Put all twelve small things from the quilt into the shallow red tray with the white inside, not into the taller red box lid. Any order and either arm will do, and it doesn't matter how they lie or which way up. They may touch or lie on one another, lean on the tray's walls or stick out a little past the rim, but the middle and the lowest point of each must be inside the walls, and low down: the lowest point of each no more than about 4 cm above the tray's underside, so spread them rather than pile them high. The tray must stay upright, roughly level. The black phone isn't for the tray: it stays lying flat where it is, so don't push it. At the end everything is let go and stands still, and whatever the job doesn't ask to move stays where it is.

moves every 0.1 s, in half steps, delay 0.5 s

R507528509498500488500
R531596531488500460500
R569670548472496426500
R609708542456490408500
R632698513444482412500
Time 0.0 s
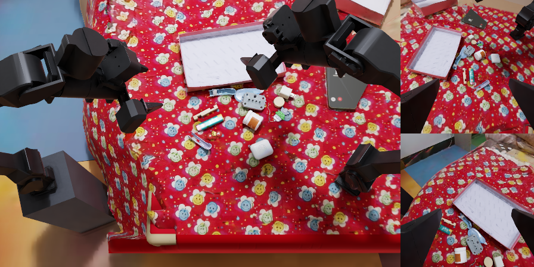C569 R523664358442565549564499577086 L470665335570566527537498407086

R625654490444482432500
R586592484458486459500
R534536489481494483500
R506504499
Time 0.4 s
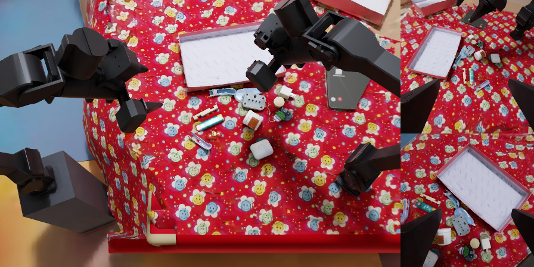C569 R532686364466586538560489579086 L470665335570566527537498407086

R498496502
hold
hold
R501510504502500500460
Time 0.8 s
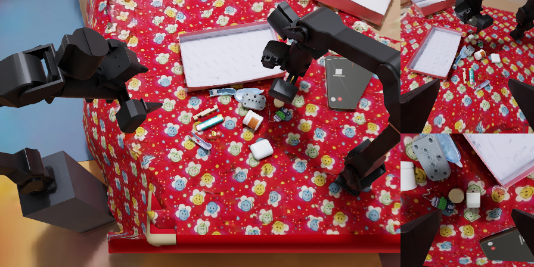C569 R552713363503600505547494588086 L470665335570566527537498407086

R501520504502500500460
R503526505502500500471
R503526505500500500492
R502524502500500500508
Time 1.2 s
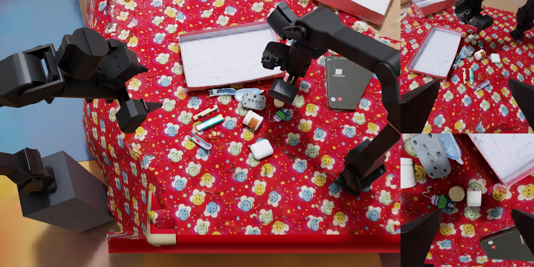C569 R552713363504600504547494588086 L470665335570566527537498407086

R502526502
R500526500
R500526500
R500526502
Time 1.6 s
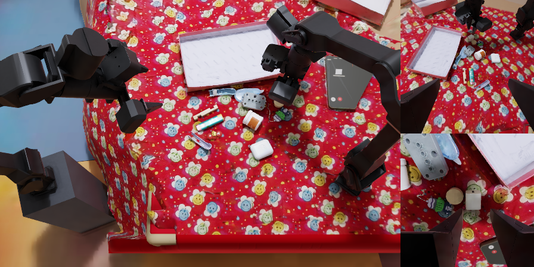C569 R553716363504600505547494588033 L470665335570566527537498407086

R500526500
R500518502
R500512500
R500504502500500502460
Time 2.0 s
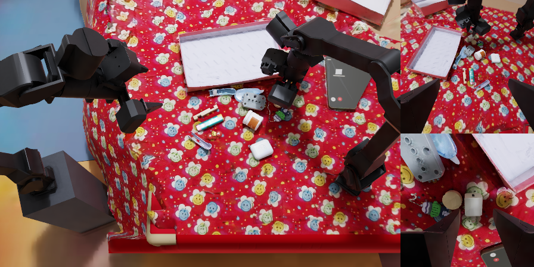C569 R553722364504600505547494588040 L470665335570566527537498407086

R500502500500500500460
R498500500500500500475
R500500500500500500481
R500500500500500500481
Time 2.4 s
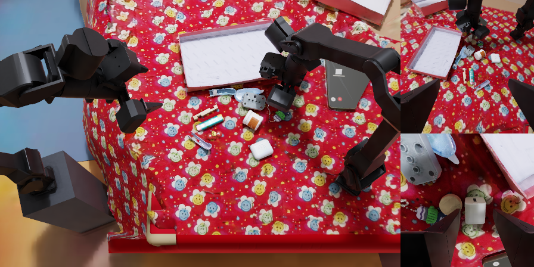C569 R553726364504600505547494588040 L470665335570566527537498407086

R500500500500500500481
R500476498
R500452498
R477422517495514503490
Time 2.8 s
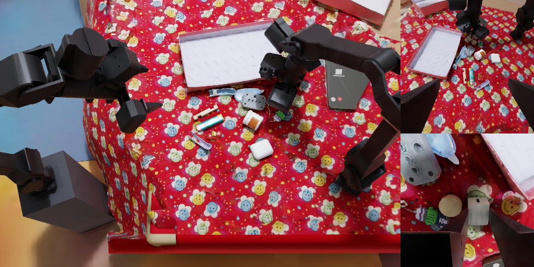C569 R553727364504600505547494588021 L470665335570566527537498407086

R456406533489530506490
R435408550492540509490
R428420553497540506490
R454458535500524502490
R486486510500510500490
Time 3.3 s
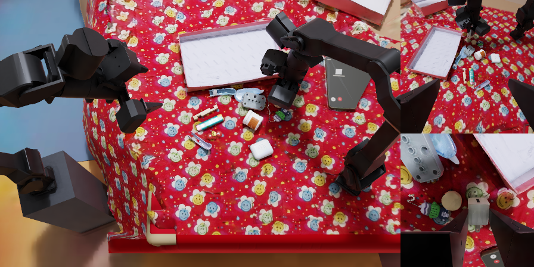C569 R552720364504600504548494588021 L470665335570566527537498407086

hold
hold
hold
hold
